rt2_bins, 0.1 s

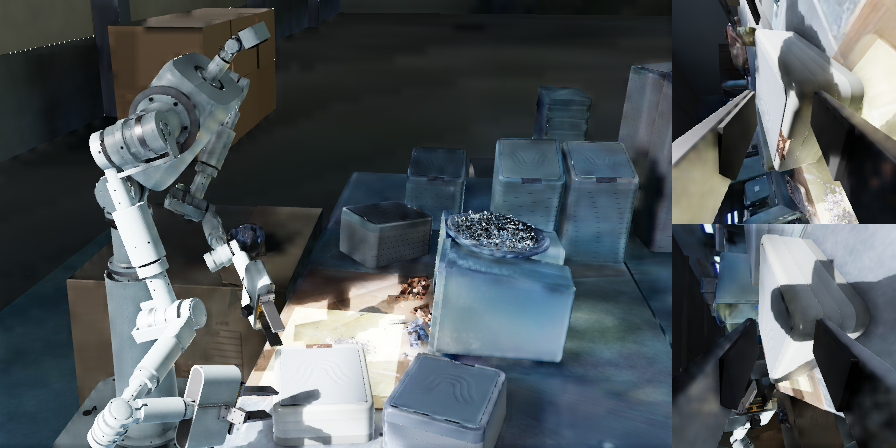R 308 -586 104, 68 66 -33, -24 -23 -94, 44. L 278 -317 107, 48 -80 -35, -19 30 -94, 43. Camera 570 -1774 921, -10 93 -34, 99 10 0

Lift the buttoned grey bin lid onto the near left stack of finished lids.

0 131 131 123 128 128 128 126 130 125 123 128 128 128 129
